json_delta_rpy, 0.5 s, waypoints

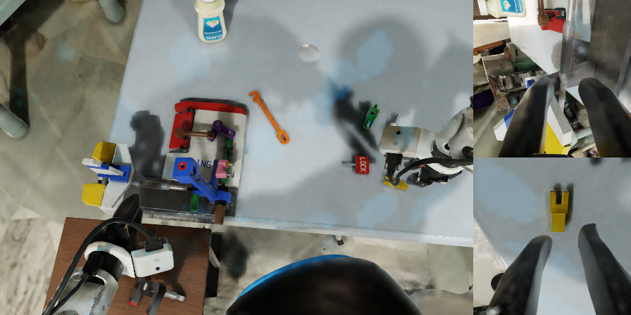R 194 -321 57, -3 2 -100, 76 -65 -3, 30. L 289 142 94, 76 -43 -48, -43 22 -88, 19. Camera 111 33 661, 33 -11 -94, -32 -95 0

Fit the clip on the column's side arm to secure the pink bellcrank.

{"right": {"position": {"x": -2.1, "y": -1.9, "z": -42.3}, "rotation": {"roll": 0.2, "pitch": -1.1, "yaw": -0.1}, "grip": 0.39}, "left": {"position": {"x": -0.1, "y": -0.2, "z": 0.0}, "rotation": {"roll": 0.0, "pitch": 0.0, "yaw": -0.1}}}
